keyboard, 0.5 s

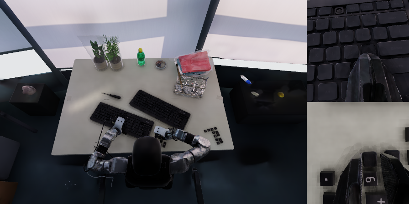R 53 1113 323, -49 86 16, 33 1 95, 20. L -187 1106 410, 32 65 68, 89 3 -45, 0. Camera 1129, 1 89 46, 100 -1 0

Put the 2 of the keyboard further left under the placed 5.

R> a25 r30 w8 z9
